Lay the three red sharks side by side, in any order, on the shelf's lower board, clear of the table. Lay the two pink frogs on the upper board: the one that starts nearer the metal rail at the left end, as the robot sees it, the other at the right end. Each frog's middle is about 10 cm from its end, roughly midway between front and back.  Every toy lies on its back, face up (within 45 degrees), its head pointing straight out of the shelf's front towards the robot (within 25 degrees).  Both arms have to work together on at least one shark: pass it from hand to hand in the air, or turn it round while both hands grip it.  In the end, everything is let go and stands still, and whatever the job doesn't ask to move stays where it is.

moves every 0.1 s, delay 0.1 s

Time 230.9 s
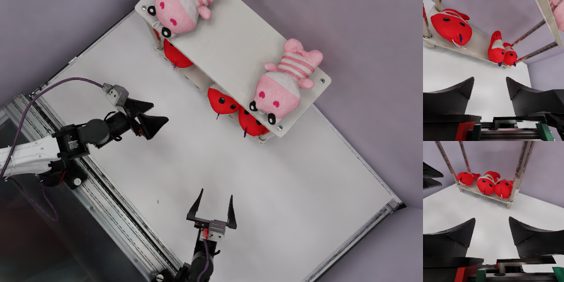C586 R507745234521503598598500478084 L464741294578522558558442443083

L456503499511507509500
L465502498509506507500
L467500497510507507500
L469505495510508508500
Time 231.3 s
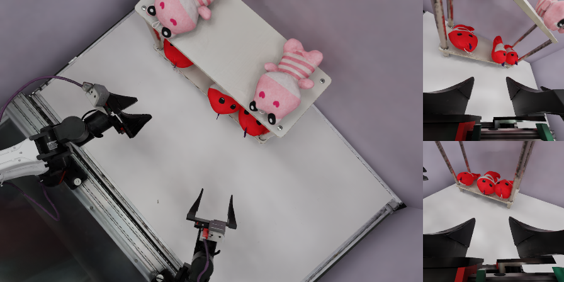C586 R507745234521503598598500478084 L453736296580518557558450435083

L465509496509507509500
L467505495509506507500
L475505494508507507500
L481511494506506508500
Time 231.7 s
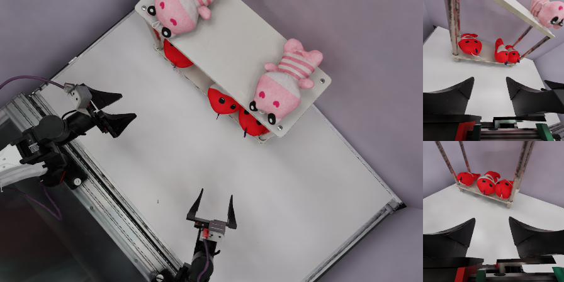C586 R507745234521503598598500478084 L442731296581513557557460428083

L485514494504506507500
L488514494502505506500
L490511494502504505500
L491511495502504504500
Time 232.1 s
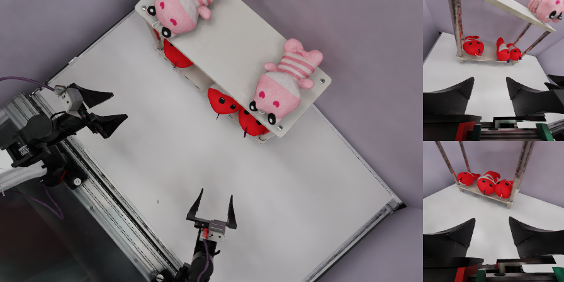C586 R507745234521503598598500478084 L438731296582514556557466425083

L492510495502503503500
L491508496502503503500
L493508496501503503500
L495510496500503503500
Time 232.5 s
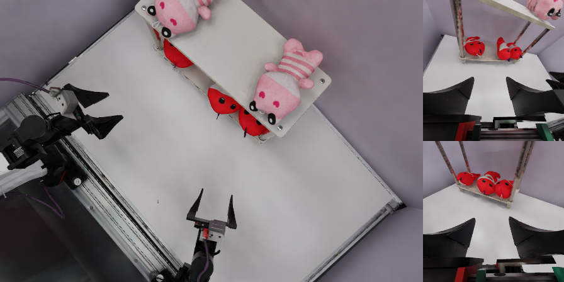C586 R507745234521503598598500478084 L435730296583513555556469423083

L498510496
L500508496
L500506497
L500506497
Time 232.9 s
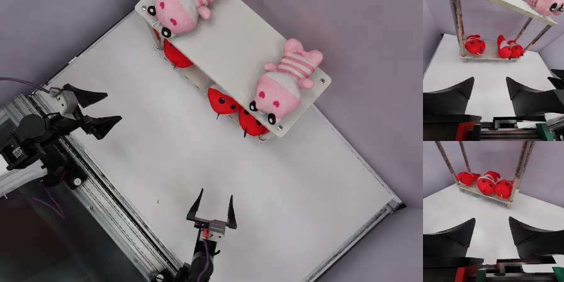C586 R507745234521503598598500478084 L435732296583515554556470422083

L500506498
L500506498
L500505498
L500505498
L500506498
L500506498
L500505498
L500505498
L500505498
L500505498
L500505498
L500505498
L500506498
L500506499
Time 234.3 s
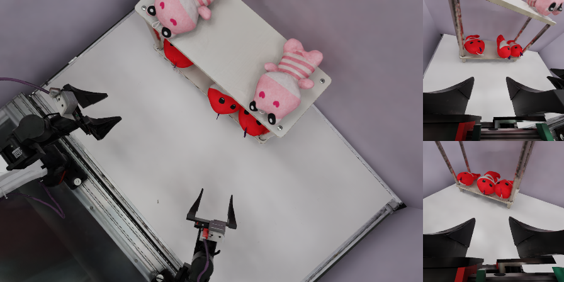C586 R507745234521503598598500478084 L435732295583515553555470422083

L500504499
hold
hold
hold
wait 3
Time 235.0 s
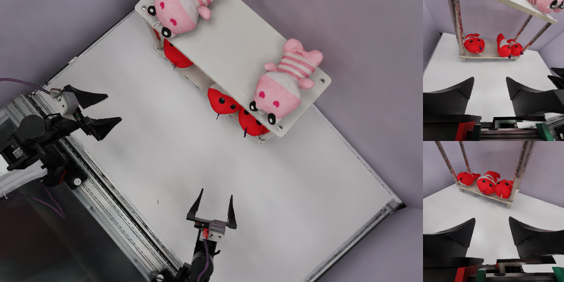C586 R507745234521503598598500478084 L434733295583516553555470422083

hold
hold
hold
hold
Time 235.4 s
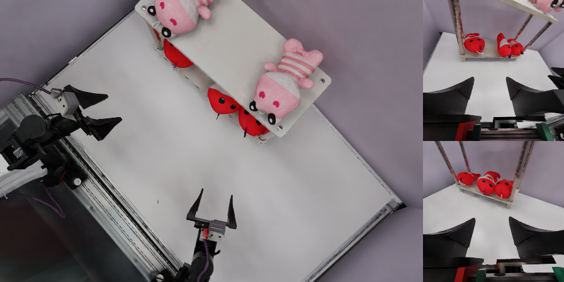C586 R507745234521503598598500478084 L434733295583516553555470422083

hold
hold
hold
hold
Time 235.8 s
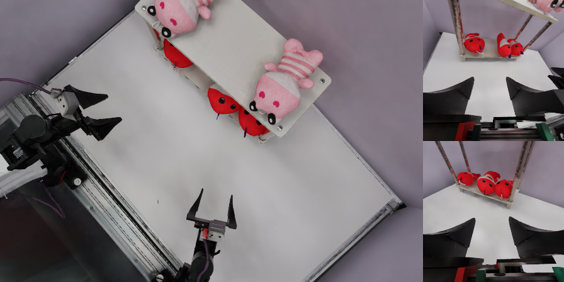C586 R507745234521503598598500478084 L434733295583516553555470422083

done
